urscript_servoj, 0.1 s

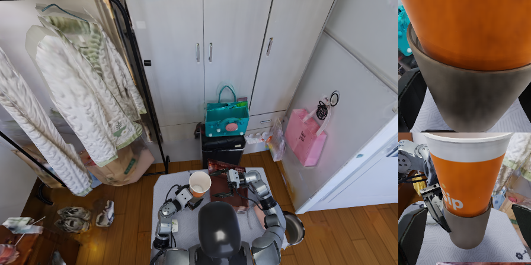R joints -53 -37 10 -1 36 21 75, 281 -8 233, -5 99 -14, 99 7 11, 82. L joints -20 28 7 -42 -9 51 -52, 285 66 156, 58 -76 -30, -81 -56 -17, 75. Camera -104 70 1063, 63 -3 -77, -6 -100 -1
servoj([-0.9284, -0.6543, 0.1688, -0.0198, 0.6243, 0.3735, 1.3087]) # right
rq_move(0) # right
servoj([-0.3514, 0.4926, 0.1165, -0.7346, -0.1486, 0.8866, -0.9081]) # left
rq_move(20) # left

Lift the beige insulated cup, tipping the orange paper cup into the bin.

servoj([-0.9431, -0.6351, 0.1921, -0.0370, 0.6113, 0.3883, 1.2752]) # right
rq_move(31) # left
